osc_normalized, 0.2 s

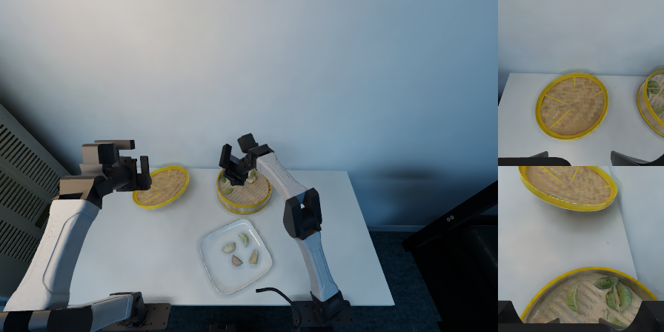R 473 0 128, 15 64 -75, 99 -12 10, 46. L 337 303 299, 75 1 -67, 2 -100 1, 74. Camera -78 -30 893, 63 -4 -77, -2 -100 3

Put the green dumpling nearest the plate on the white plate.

[0.022, 0.000, -0.004, 0.013, -0.011, 0.016, -0.27, 0.000, 0.000, 0.000, 0.000, 0.000, 0.000, -0.99]
